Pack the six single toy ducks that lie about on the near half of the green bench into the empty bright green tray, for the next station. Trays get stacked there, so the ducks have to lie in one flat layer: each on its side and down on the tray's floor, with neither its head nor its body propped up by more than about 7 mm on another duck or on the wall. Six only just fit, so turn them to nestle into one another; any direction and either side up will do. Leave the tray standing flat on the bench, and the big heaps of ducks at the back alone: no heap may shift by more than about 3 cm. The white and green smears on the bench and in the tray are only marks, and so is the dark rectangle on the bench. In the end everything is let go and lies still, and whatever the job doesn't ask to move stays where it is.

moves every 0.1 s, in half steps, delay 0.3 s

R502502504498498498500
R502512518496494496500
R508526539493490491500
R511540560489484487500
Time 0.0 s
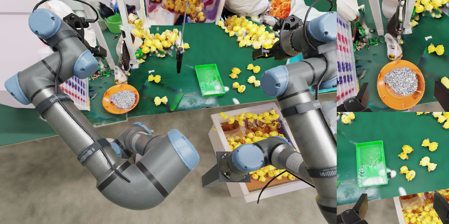C562 R605646395499587549600502500087 L422648400500588548600500500087

R520556577484478482500
R528574590480472480500
R539594599478468479500
R551612602476466481500
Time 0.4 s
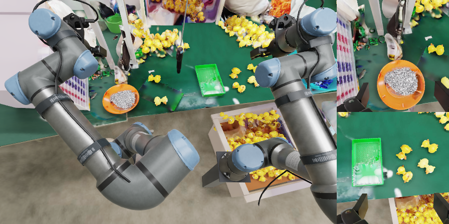C562 R606652402501589545600495507087 L422648400500588548600500500087

R561628601473464485500
R572644595471462487500
R581658585473460489500
R587666572473460493500
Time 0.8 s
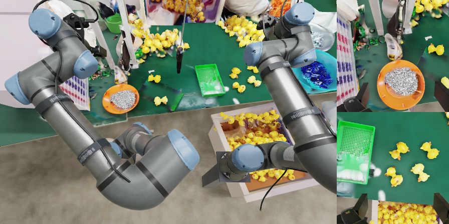C562 R614669420505595532595486528087 L422648400500588548600500500087

R590670556474462497500
R588668542476464499500
R581660527480466502500
R571642516481470504500
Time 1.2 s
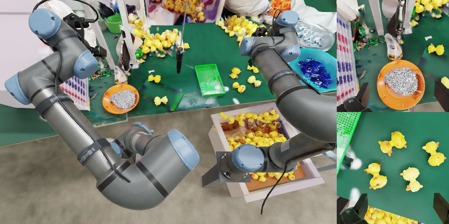C562 R628698434505599516584487553087 L422648400500588548600500500087

R560620507485476504500
R546592501490482503500
R528558499496490504500
R512524501
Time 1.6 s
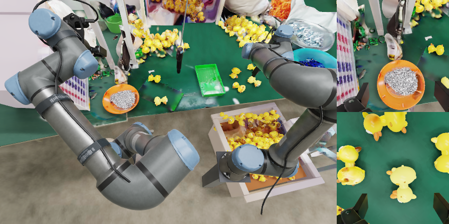C562 R643726439502600503571497570087 L422648400500588548600500500087

R502506502
hold
hold
hold
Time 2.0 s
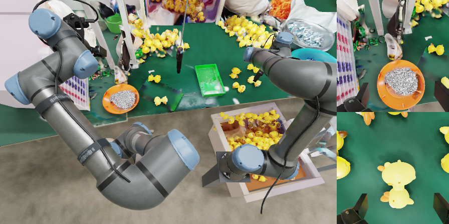C562 R647736439500600500567500574087 L422648400500588548600500500087

R500508500500500500472
R500514500500500500472
R498522498498500500474
R498526498498500500491
R498528498
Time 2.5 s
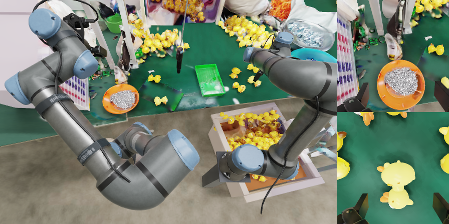C562 R647736439500600500567500574078 L422648400500588548600500500087

R500528498
R500528498
R500528500
R500522500
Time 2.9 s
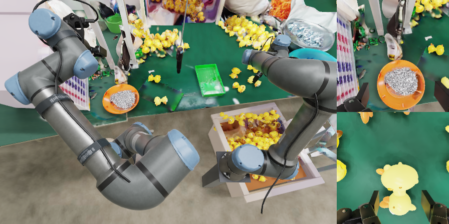C562 R647741438500600500567501574060 L422648400500588548600500500087

R500516500
R500508498500500500460
R500502500500500500460
R500498500500500500460
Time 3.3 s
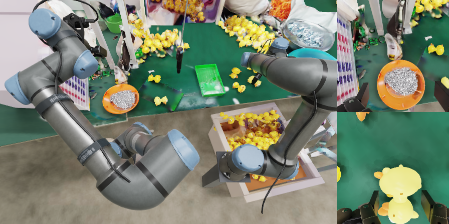C562 R647745438500600500567501574060 L422648400500588548600500500087

R500496500500500500460
R500494500500500500466
R500492500500500498466
R500484502502500498466
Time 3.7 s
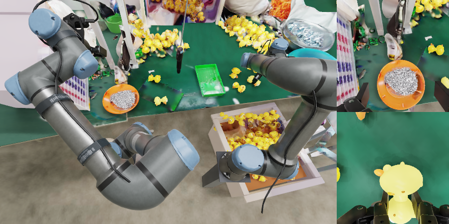C562 R647746438500600499567501574034 L422648400500588548600500500087

R502476502
R500470500
R500468500
R500466500
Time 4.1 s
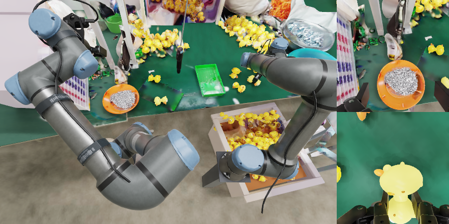C562 R647744438500600500567500574034 L422648400500588548600500500087

R500466502
R500466502
R500468502
R500468502
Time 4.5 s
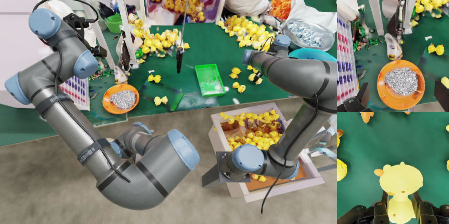C562 R647739438500600500567500574033 L422648400500588548600500500087

R500466500
R500476502
R500488500
hold
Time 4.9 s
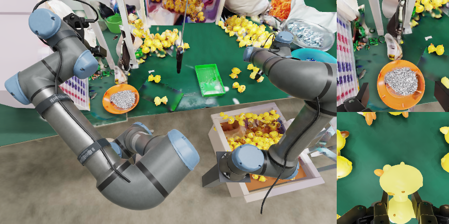C562 R647734438500600500567500574033 L422648400500588548600500500087

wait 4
R493498505
R474498515500504500490
R444498532500510500490
R413500545498516500490
R385502554498520500490
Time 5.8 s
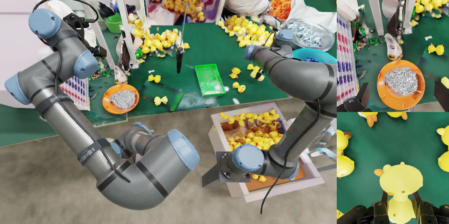C562 R646732439500600500567500574033 L422648400500588548600500500087

R363502557498522500490
R345502555500526500490
R331502552500526500490
R322504543500528500490
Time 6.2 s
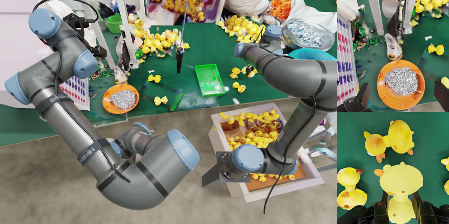C562 R630731447500600500574500567033 L422648400500588548600500500087

R317504536500526500490
R322504524500526500490
R331502515500524500490
R350502506498522500490
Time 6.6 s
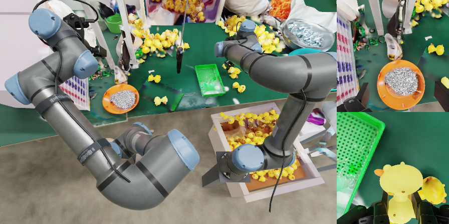C562 R599731456500600500584500554033 L422648400500588548600500500087

R373502500498520500490
R404504497498514500490
R440504497500510500490
R474504497
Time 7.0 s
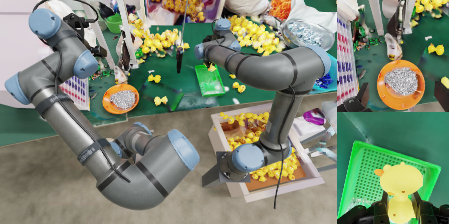C562 R570731458500600500591500541033 L422648400500588548600500500087

R494502499
hold
hold
hold
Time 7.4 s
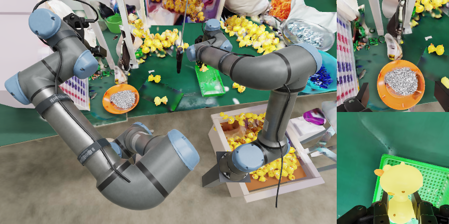C562 R560732458500600500594500535033 L422648400500588548600500500087

R502508498
R507514495
R509524493
R509528493
R506532497
R504534498
R502534500
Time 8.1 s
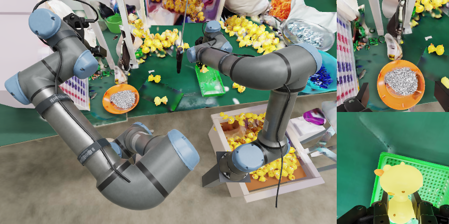C562 R561734457500600500594500535033 L422648400500588548600500500087

R500534500
R500532500
R500530500
R498524502
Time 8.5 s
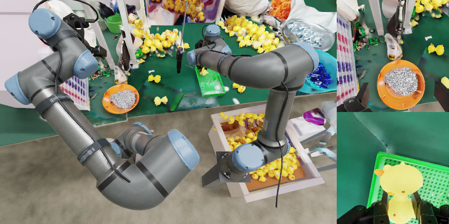C562 R561740457500600500594500535033 L422648400500588548600500500087

R496518504
R496510504
R496504504
R498502502
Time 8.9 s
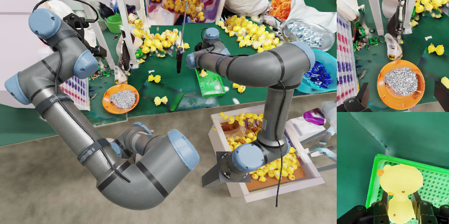C562 R561744457500600500594500535033 L422648400500588548600500500087

hold
R500502500500498500514
R500502500500498500506
R500492500500498500506
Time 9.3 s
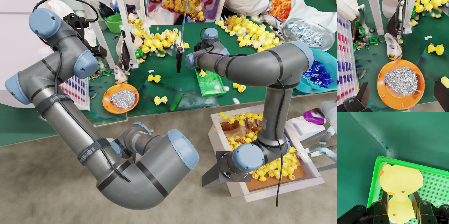C562 R560745457500600500593500535033 L422648400500588548600500500087

R500484500
R500474500
R500468500
R500466500
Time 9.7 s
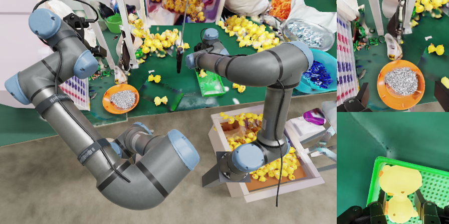C562 R560745457500600500593500536040 L422648400500588548600500500087

R500466500
R500466502
R500466500
R500476500
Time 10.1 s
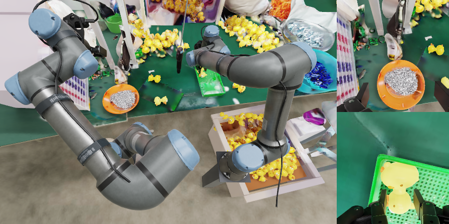C562 R560740457500600500593500536039 L422648400500588548600500500087

R500488500
hold
hold
R516498502500508500500
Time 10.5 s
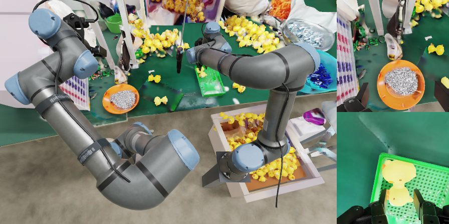C562 R560735457500600500593500536039 L422648400500588548600500500087

R557498508500526500500
R613498513500552500500
R664500512500574500500
R691500505500588500500
R700500496500592500500
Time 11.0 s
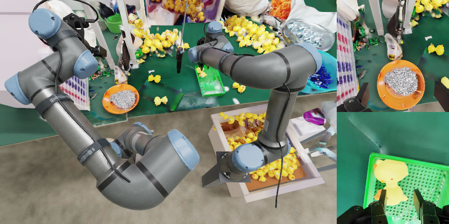C562 R566735458500600500596500527039 L422648400500588548600500500087

R685500486500586500500
R653500481500570500500
R600500483500546500500
R547498491500522500500
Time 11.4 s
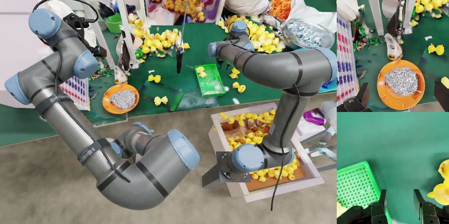C562 R599735459500600499597500474039 L422648400500588548600500500087

R512498497502506500500
hold
hold
hold
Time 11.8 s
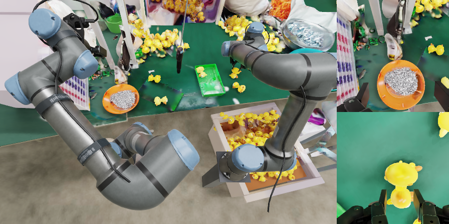C562 R616736457500600499586500449039 L422648400500588548600500500087

hold
R500506498500500500520
R502514496500500500520
R502522496500500500519
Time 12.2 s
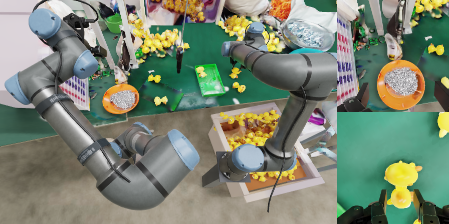C562 R616735457500600500586500449039 L422648400500588548600500500087

R504530496498500500506
R502534496
R502534498
R500532498
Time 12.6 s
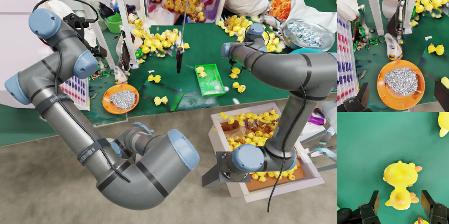C562 R616737456500600500586500449059 L422648400500588548600500500087

R500532500
R500526498
R502520498
R500510498500500500460
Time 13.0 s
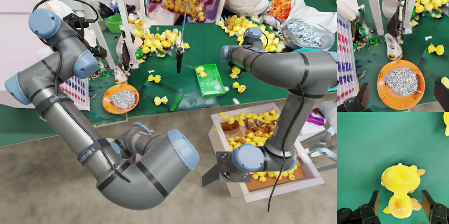C562 R616743456500600500586500449059 L422648400500588548600500500087

R500506498500500500460
R500502500500500500460
R500498500500500500460
R500496500500500500466
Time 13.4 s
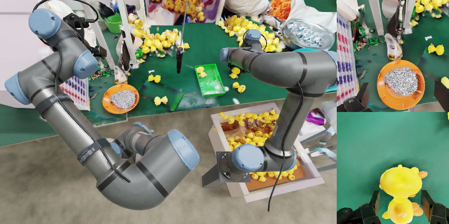C562 R617745456500600500586500449050 L422648400500588548600500500087

R500494500500500500466
R500486500500500500466
R500478502
R500472502
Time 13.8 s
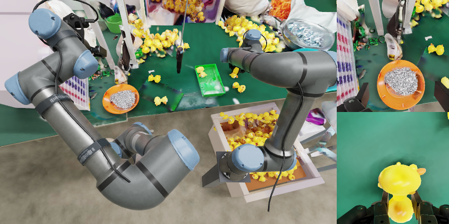C562 R617745456500600500586500449033 L422648400500588548600500500087

R500470502
R500470500
R500468500
R500470500
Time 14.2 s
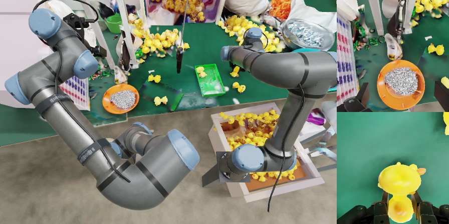C562 R617742456500600500586500449033 L422648400500588548600500500087

R500468502
R500470502
R500468502
R500480500
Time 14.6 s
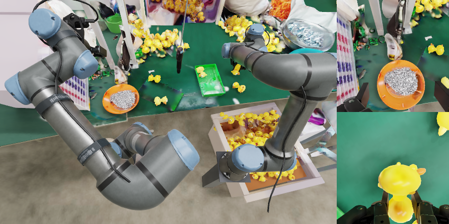C562 R617736456500600500586500449033 L422648400500588548600500500087

R500490500
hold
hold
R481498490500492500490
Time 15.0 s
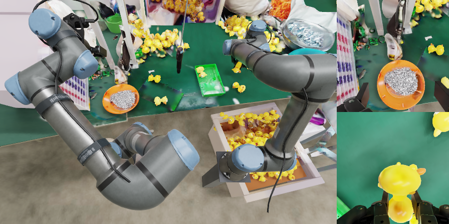C562 R617732456500600500586500449033 L422648400500588548600500500087

R432494458500470500490
R373492413500444500490
R339494371500422500490
R345500352500418500490
R377506362500426500490
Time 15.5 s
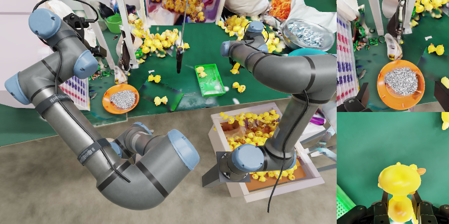C562 R610731451500600500591500459033 L422648400500588548600500500087

R422506403500450500490
R465504454500476500490
R491500489500494500490
hold
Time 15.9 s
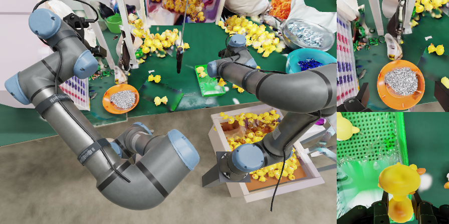C562 R584732427500600500600500505033 L422648400500588548600500500087

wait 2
R498506502
R498512502
R496522504
R498528502
R498532500
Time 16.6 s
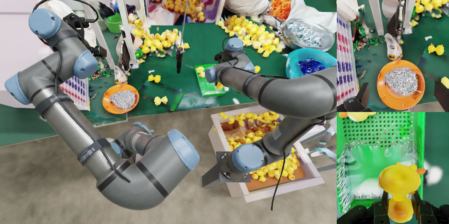C562 R582732423500600500599500512033 L422648400500588548600500500087

R500532498
R500532498
R500532500
R500530500
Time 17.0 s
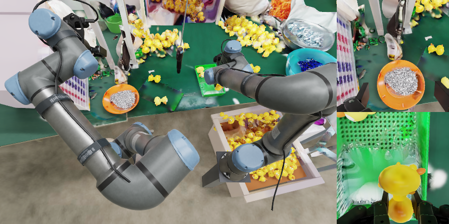C562 R581736424500600500599500512033 L422648400500588548600500500087

R502528498
R504522496
R506516497
R506510497
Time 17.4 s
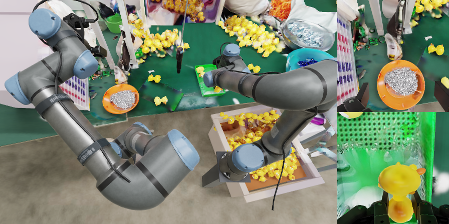C562 R581742424500600500599500512033 L422648400500588548600500500087

R504506498
R502504498
hold
R502502500500500500514
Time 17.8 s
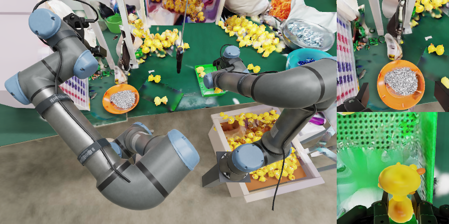C562 R582744423500600500599500512033 L422648400500588548600500500087

R502502500500500500506
R500494500500500500506
R500488498
R500478498
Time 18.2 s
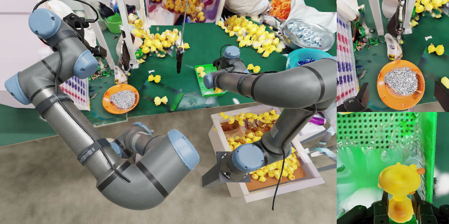C562 R582744423500600500599500512035 L422648400500588548600500500087

R500472502
R500470502
R500470502
R500470500
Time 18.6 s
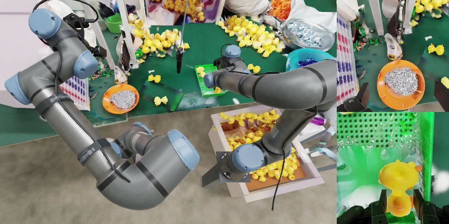C562 R582742423500600500599500512039 L422648400500588548600500500087

R500470502
R500480500
R500490502
hold
